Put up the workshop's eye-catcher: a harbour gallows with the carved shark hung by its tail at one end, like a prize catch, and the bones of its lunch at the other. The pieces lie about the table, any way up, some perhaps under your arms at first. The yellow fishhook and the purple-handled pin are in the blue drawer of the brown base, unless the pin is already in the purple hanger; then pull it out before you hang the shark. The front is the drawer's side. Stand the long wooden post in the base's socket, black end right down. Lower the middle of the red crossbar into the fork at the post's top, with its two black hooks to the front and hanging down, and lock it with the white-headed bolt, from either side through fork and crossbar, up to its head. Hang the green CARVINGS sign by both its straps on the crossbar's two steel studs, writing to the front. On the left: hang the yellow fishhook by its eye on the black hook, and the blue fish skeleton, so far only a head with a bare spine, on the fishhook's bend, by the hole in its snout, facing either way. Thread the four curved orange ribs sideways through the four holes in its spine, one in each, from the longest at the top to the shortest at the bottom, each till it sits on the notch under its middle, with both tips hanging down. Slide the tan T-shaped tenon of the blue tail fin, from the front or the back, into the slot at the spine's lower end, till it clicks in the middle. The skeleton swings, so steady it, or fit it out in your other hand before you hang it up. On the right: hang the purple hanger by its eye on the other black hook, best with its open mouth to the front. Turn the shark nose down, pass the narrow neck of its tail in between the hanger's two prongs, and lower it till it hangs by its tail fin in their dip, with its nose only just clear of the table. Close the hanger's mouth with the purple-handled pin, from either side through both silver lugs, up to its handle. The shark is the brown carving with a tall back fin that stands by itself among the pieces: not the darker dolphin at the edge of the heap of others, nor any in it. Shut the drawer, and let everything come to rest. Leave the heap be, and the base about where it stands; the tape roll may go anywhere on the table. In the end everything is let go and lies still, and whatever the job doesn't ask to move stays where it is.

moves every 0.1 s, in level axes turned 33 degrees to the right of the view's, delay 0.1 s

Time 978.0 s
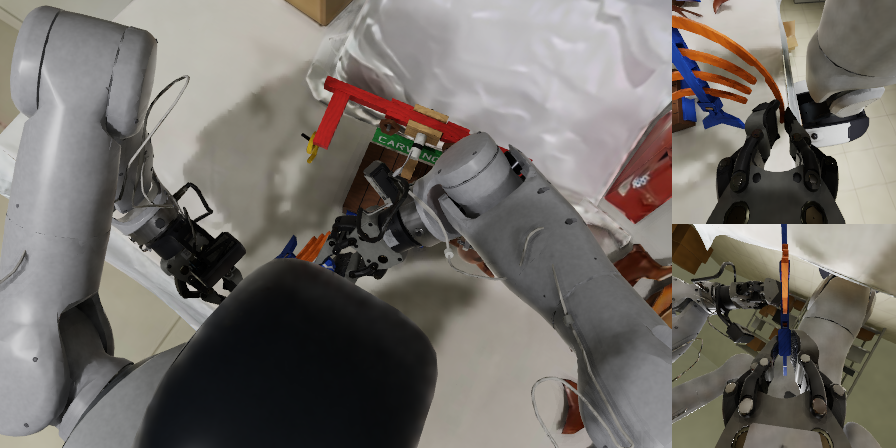C568 R483620267452561437585550483016e571542271 L465644243584552484486493401005e425533264

L503495500495495501496
L506490501490491503496
L508487503486490504496
L509485504483490504496
L510484506481489504496
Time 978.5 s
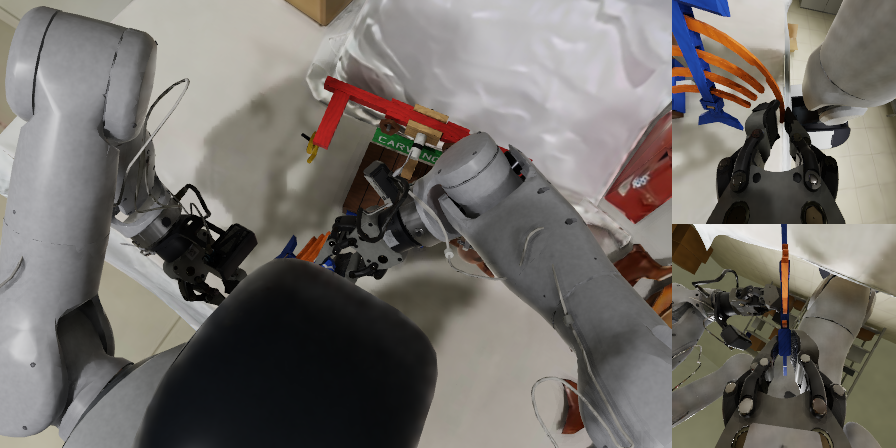C568 R483620267452561437585550483016e571542271 L468639244584553486499475403005e428528262

L511484508481488504496
L511485510481489504496e514482491
L511486511481489505496e515484491
L509488512485490504496
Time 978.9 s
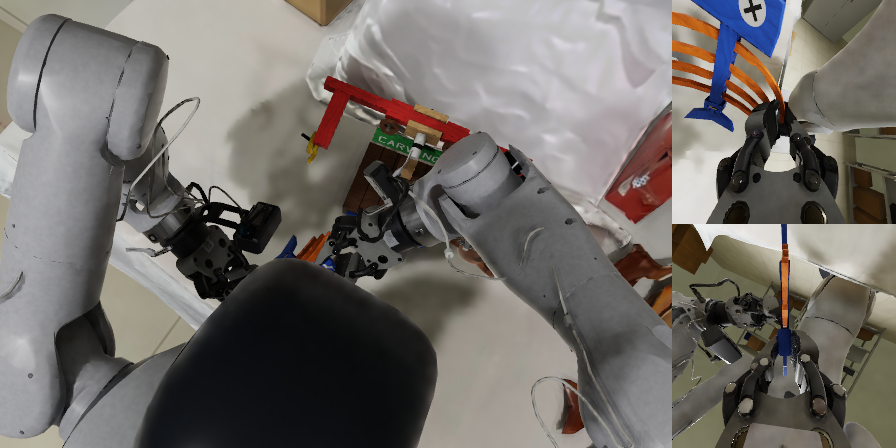C568 R483620267452561437585550483016e571542271 L472633247583553484518447417005e434522259

L507491510487492503496
L505493508489494503496
L504495508492496503496
L502498505496498501496
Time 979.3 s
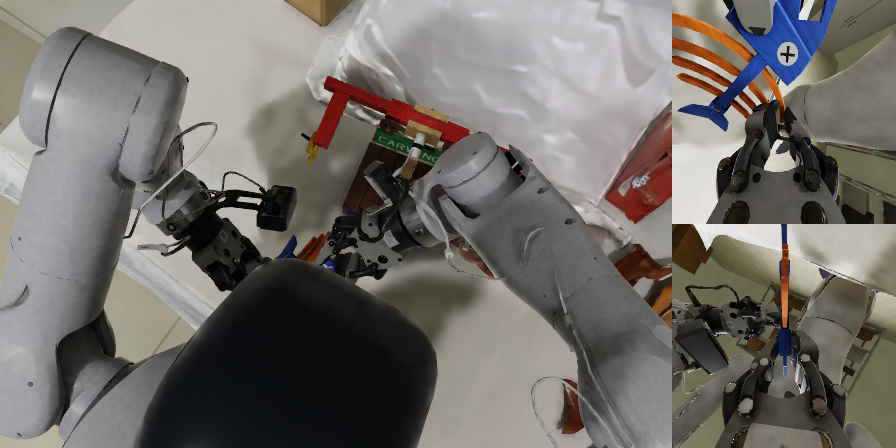C568 R483620267452561437585550483016e571542271 L475629250583553484530433432005e440519258

hold
hold
hold
L499502501
L498503501499499500496
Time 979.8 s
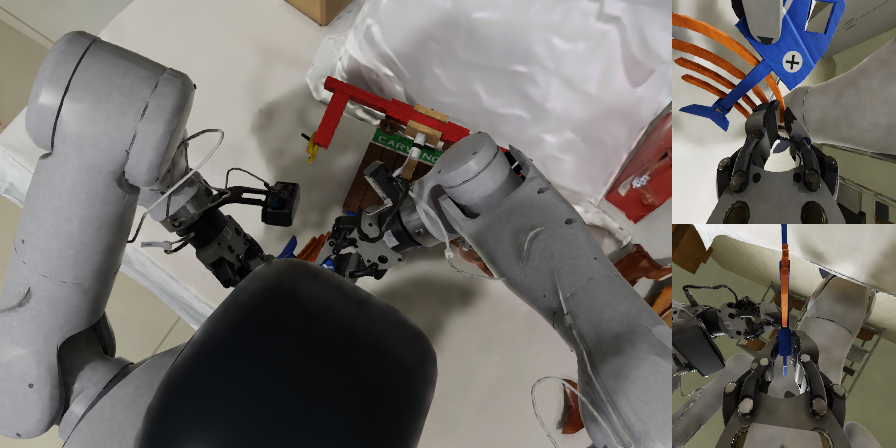C568 R483620267452561437585550483016e571542271 L475629251583554483531432433005e442519258

L499502501
hold
L499501501500500501514
L499501501501500501511
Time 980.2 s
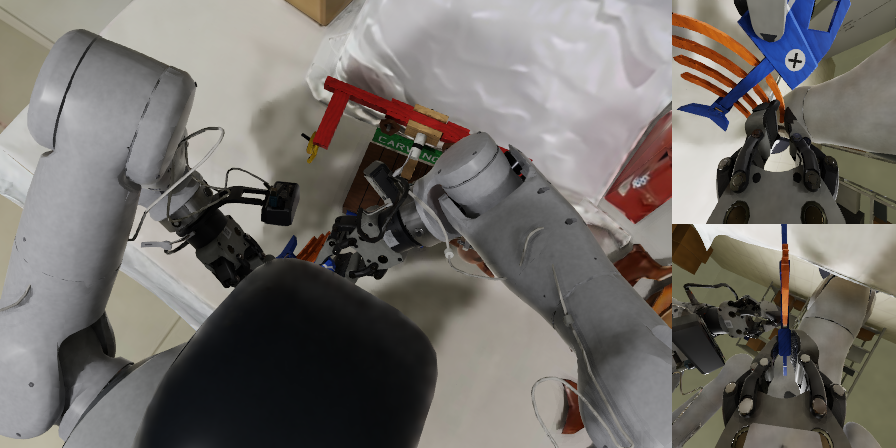C568 R483620267452561437585550483016e571542271 L475629251583553483531431434005e442519258

L499500500501500501508
hold
hold
hold
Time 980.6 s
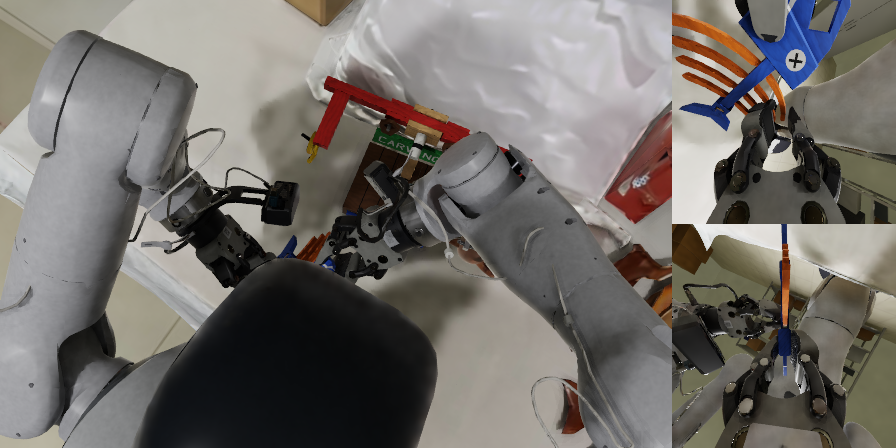C568 R483620267452561437585550483016e571542271 L475630251583554484531432434014e442519258

L491495502
L483490504
L482489506
L484489506
R497497499497511498490 L480475513500498501500
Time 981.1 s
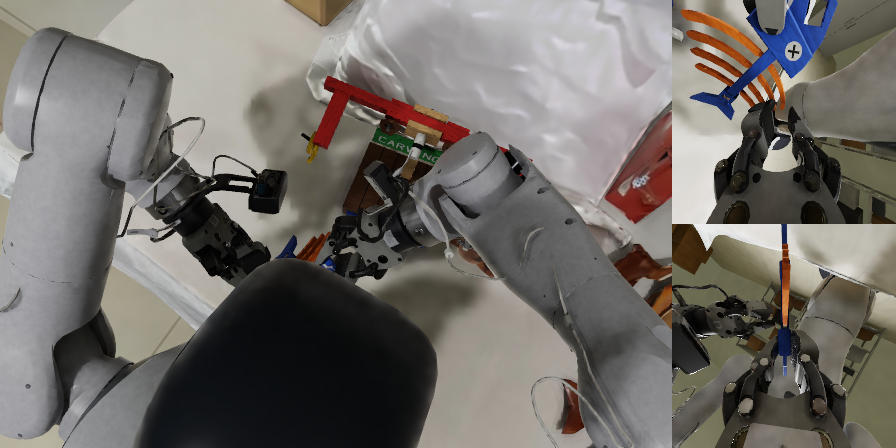C568 R483620267452561437585550483016e572542270 L469626252582554483531432434014e439516255

R494494499494522496490 L474460521501497502500
R495492499492528495490 L483473518503498501500
R494492500490532494490 L492495506
R493493502489535493490e533496489
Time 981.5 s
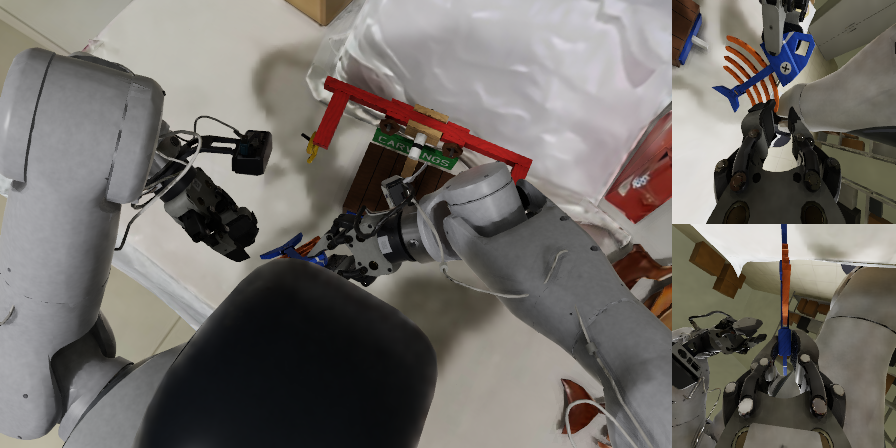C568 R479618267436559451576542450016e580540268 L462615257582555486534433434014e443511250

R493496505489536492490e527495489
R490497510488537493490
R489501514489537493490
R487508521489536492490e524554511
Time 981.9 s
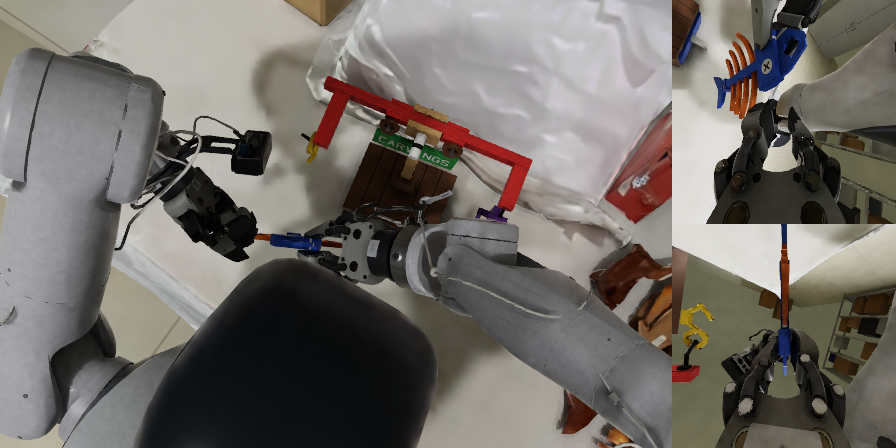C568 R474616272422560481538522410016e589541265 L462615257582555486534433434014e443511250

R485512525489535492490e529615520
R481510532486537496490e512611518
R482513533485535497490e489582512
R483512523489524498490
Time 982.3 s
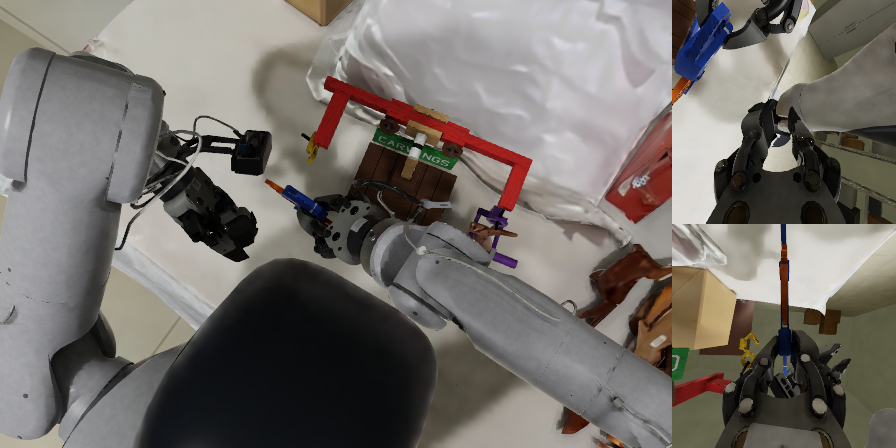C568 R469621285428568511492509401016e593565270 L462615257582555486534433434014e443511250

R485510517493517498490
R492505509497509499490e487516503
R497502500e496512500
hold
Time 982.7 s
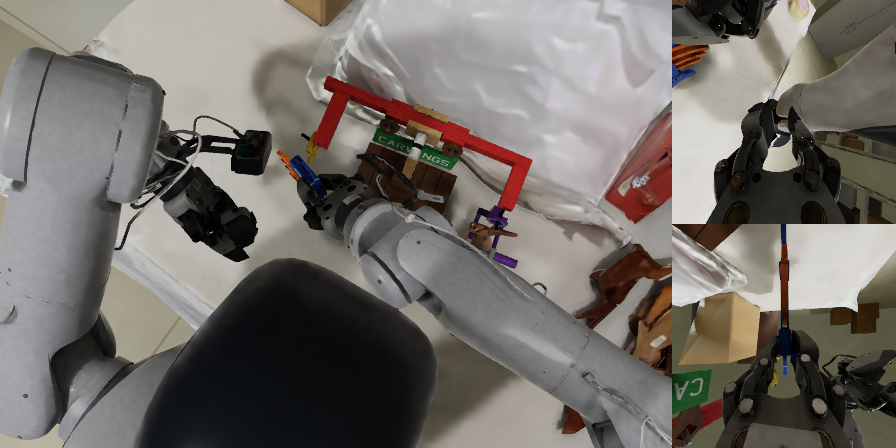C568 R464624291433571520472501404016e586576272 L462615257582555486534433434014e443511250

hold
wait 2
R499501503499499500490
R499501507
R499503510e498518498
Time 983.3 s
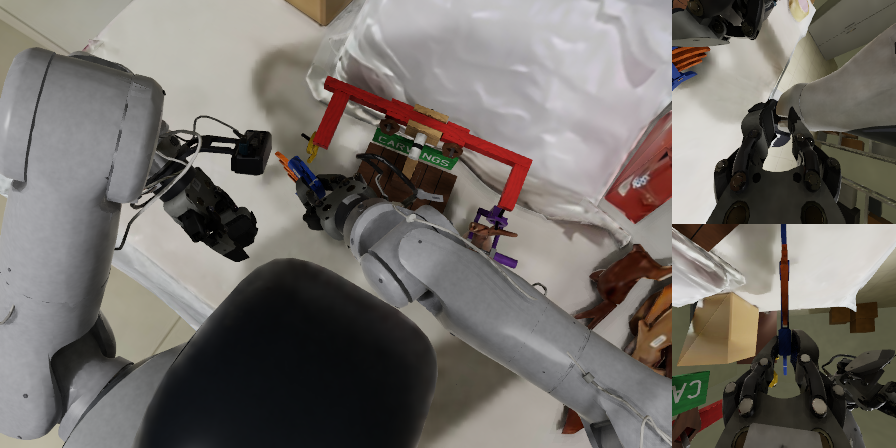C568 R464624291432571519472500404016e586578272 L462615257582555486534433434014e443511250

R498504510e497524497
R496507508
R497508508
R498508507e496520496
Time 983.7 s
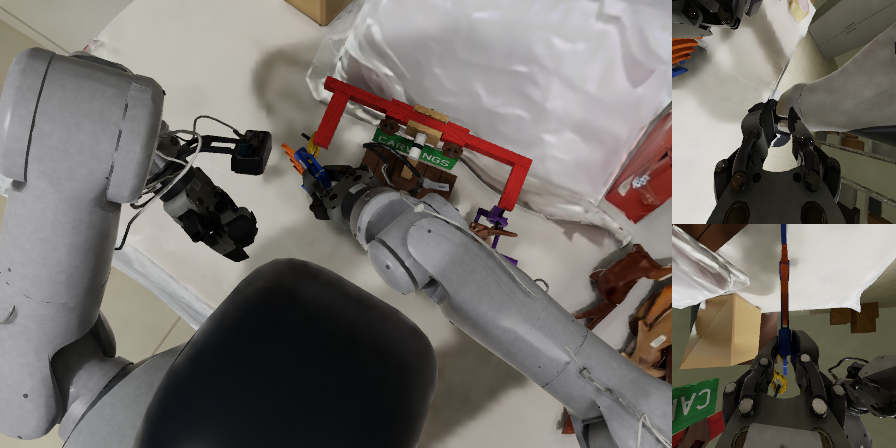C568 R464626295433571519472500404016e585584271 L462615257582555486534433434014e443511250

R498508506e496525494
R497507502
R498506501
R499503501e498511497
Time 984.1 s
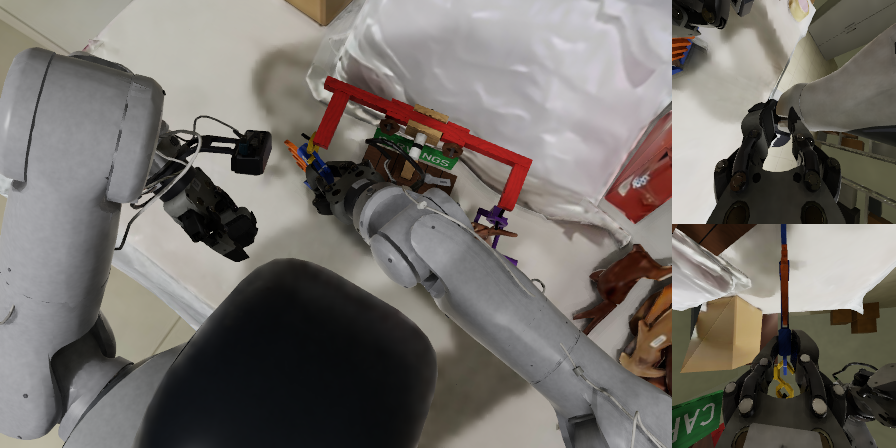C568 R463629298433571519472500404016e584590270 L462615257582555486534433434014e443511250

Re499510497
hold
hold
hold
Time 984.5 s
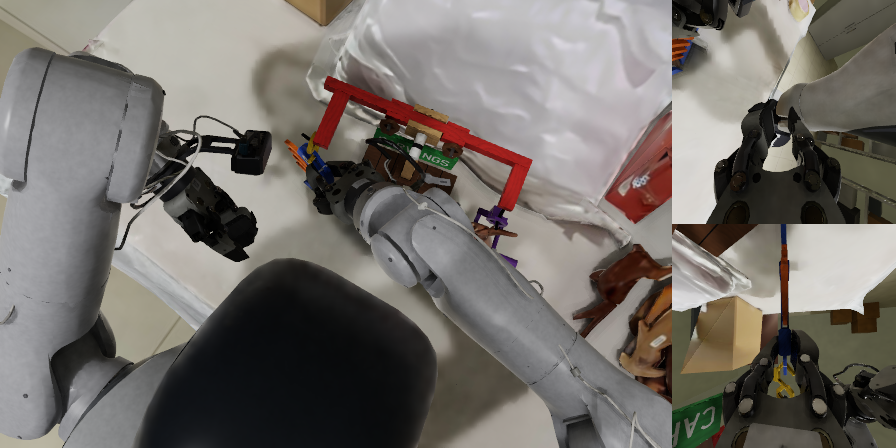C568 R463629298432571519472500404016e583592269 L462615257582555486534433434014e443511250

hold
R500500500500500500523
R500500500500500500523
R500500500500500500518
hold
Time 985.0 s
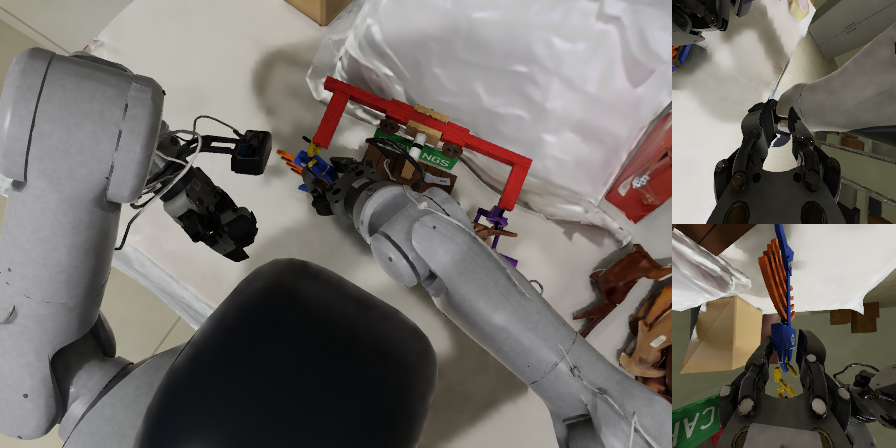C568 R463629298432571519472500404035e583592269 L462615257582555486534433434014e443511250

hold
hold
hold
R508493498
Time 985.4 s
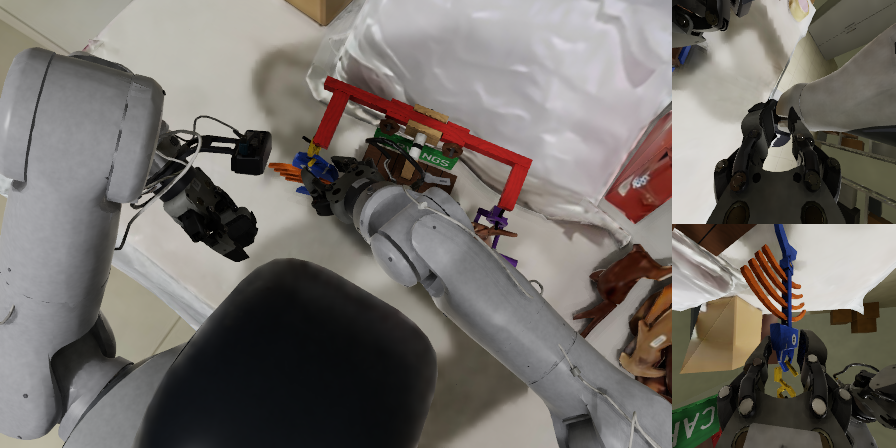C568 R463629298432571519472500404037e584592269 L462615257582555486534433434014e443511250

R516485496
R517481496
R516482498e511510492
R521493494496503506500e520526481
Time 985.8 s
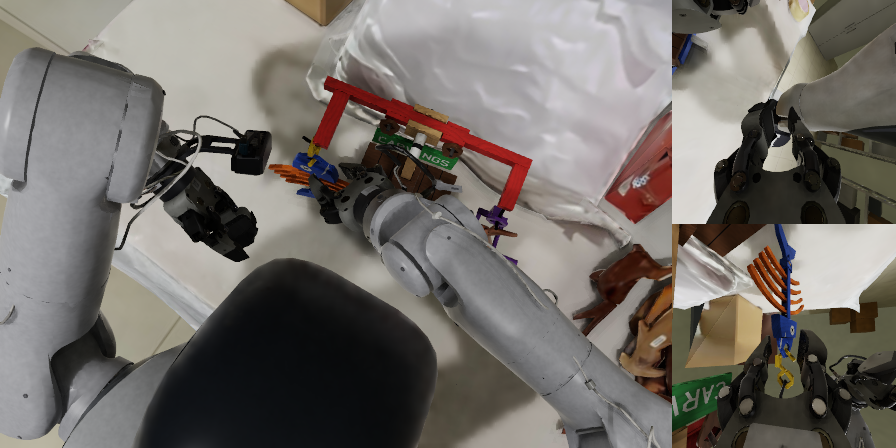C568 R468624296433572519473500404037e589592267 L462615257582555486534433434014e443511250

R526504489490506512500
R536514486486509513500
R541514486485510515500e544534449
R546517484484511517500e545533437
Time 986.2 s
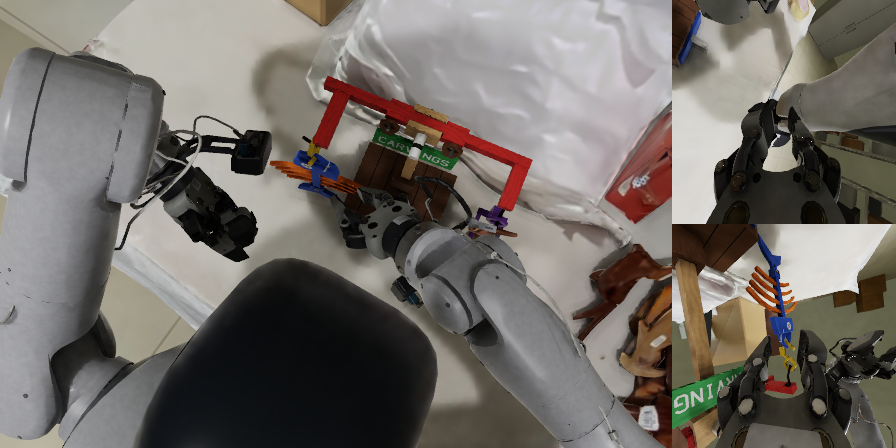C568 R479624292423562516466482408037e601602256 L462615257582555486534433434014e443511250

R547519482482512518500
R548520482482512516500
R548519483482511516500e528514427
R542518485485509513500e506530423
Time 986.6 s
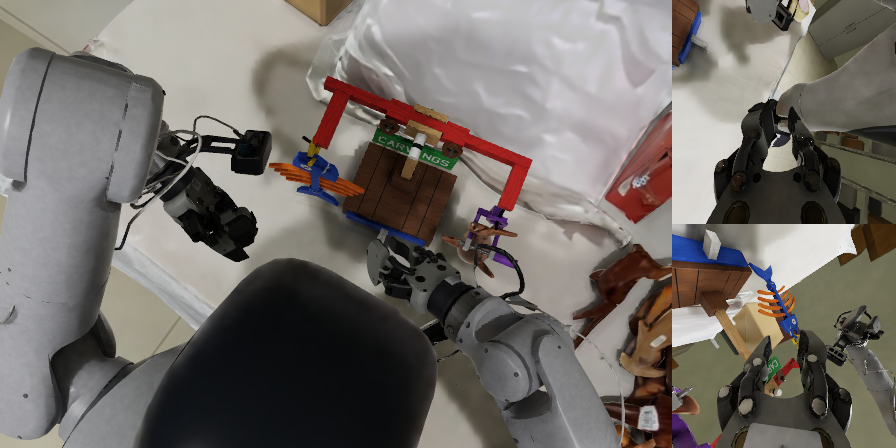C568 R497629285411543516462452421037e617610231 L462615257582555486534433434014e443511250

R535517486486510513500
R527513488488508512500
R523510489489506510500e466533440
R514505496493505506500e474522463
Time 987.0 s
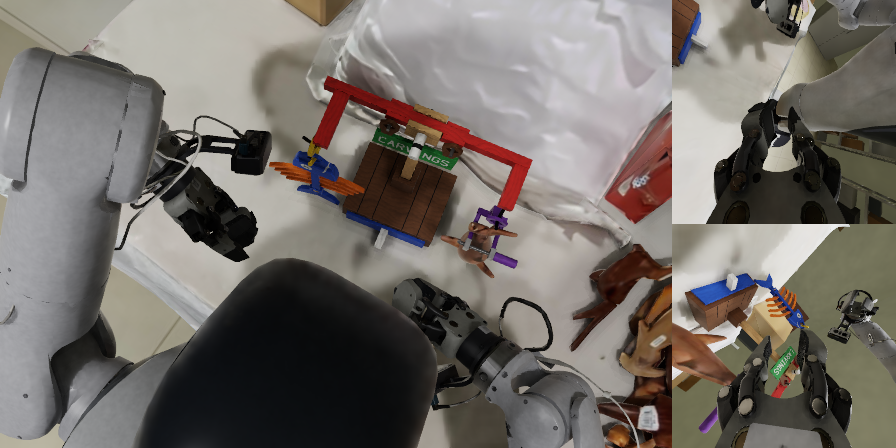C568 R510634280407531519465433434037e616620205 L462615257582555486534433434014e443511250

R504501500497504503500
hold
hold
hold
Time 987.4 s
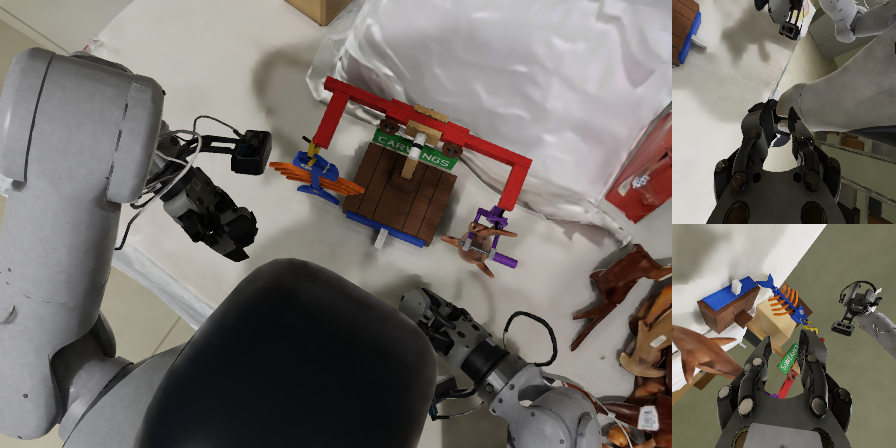C568 R512635279406528521465429439037e610625197 L462615257582555486534433434014e443511250

hold
hold
hold
hold
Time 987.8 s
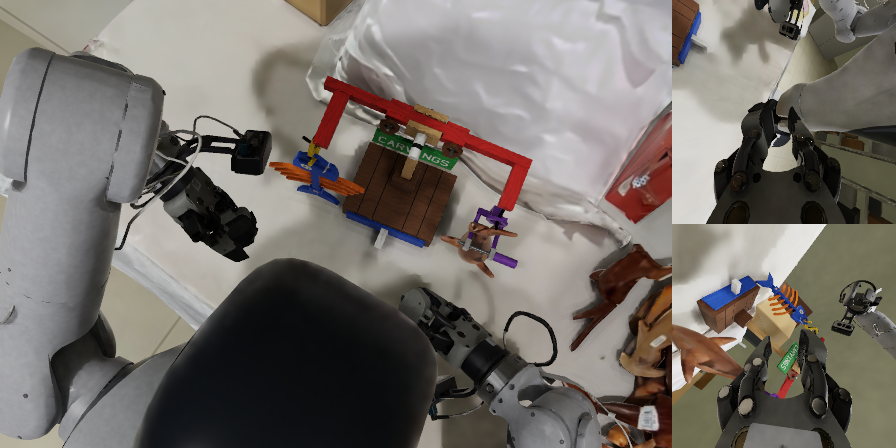C568 R512635279406528521465429439037e610625197 L462615257582555486534433434014e443511250

hold
hold
hold
hold
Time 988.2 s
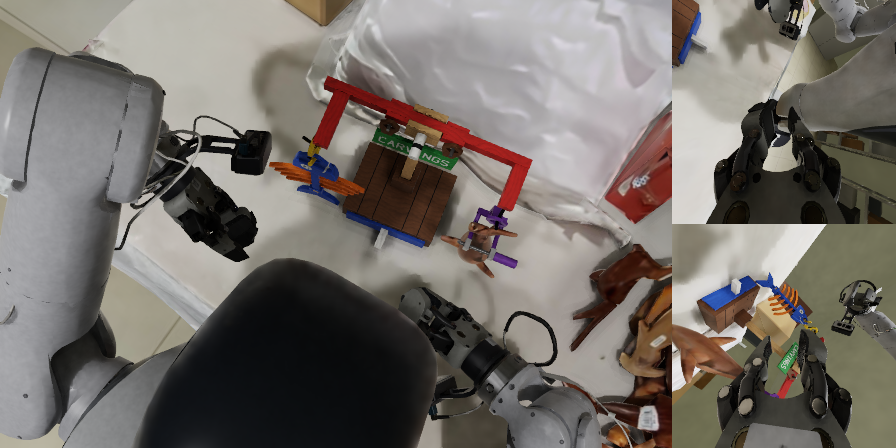C568 R512635279406528521465429439037e610625197 L462615257582555486534433434014e443511250

hold
hold
hold
hold
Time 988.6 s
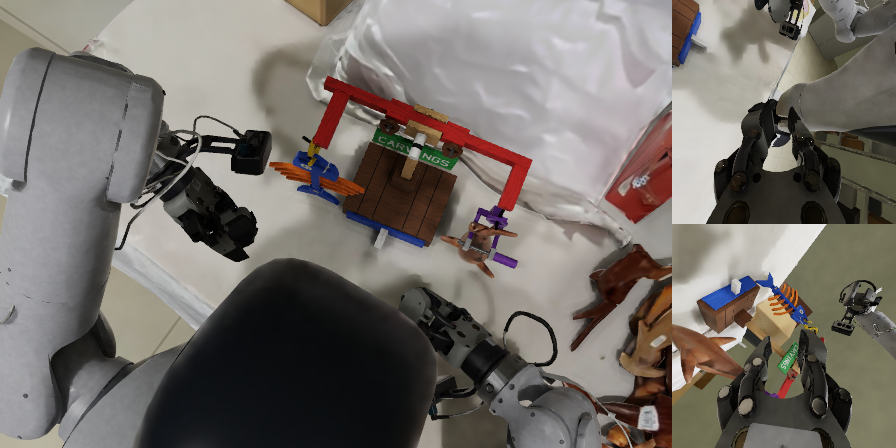C568 R512635280406528521465429439037e610625197 L462615257582555486534433434014e443511250

done
